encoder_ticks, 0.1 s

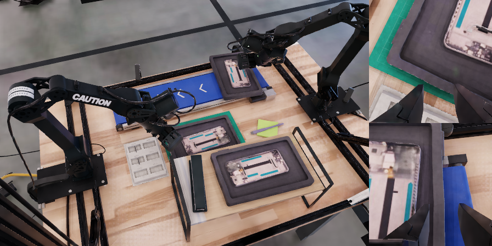R joints -34 83 45 -34 31 57, 235 -277 101, 57 -8 -82, -13 -99 1, 22. L joints 0 79 44 -32 -8 -22, 17 163 92, 14 -39 -91, -92 -38 2, 23. Camera -526 279 894, 57 -19 -80, -32 -95 0
1659,2997,2562,1661,2402,2701,22,2045,2950,2547,1689,1952,1794,23

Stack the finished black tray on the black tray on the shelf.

1659,2997,2562,1661,2402,2701,23,2110,3061,2612,1785,2026,1951,24
